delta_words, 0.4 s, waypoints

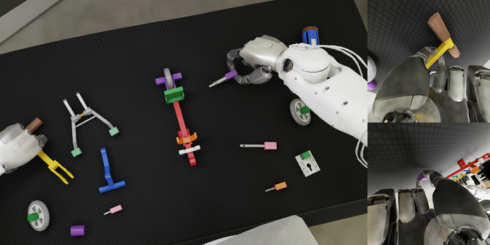R 137 898 377, -43 90 -10, 37 8 -93, 12, tips -39 -86 193, -38 -106 193, -20 -77 100, 0 -78 94, 18 -84 82. L -399 913 181, -22 92 32, 62 -12 78, 11, tips -40 86 190, -40 106 191, -22 77 101, -3 78 96, 16 84 85. Camera 940, 0 97 26, 100 0 0

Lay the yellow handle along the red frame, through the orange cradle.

R right 0 close 12t500500500l500500500 L left 1 up 23 tipaway 0 close 11r500500500
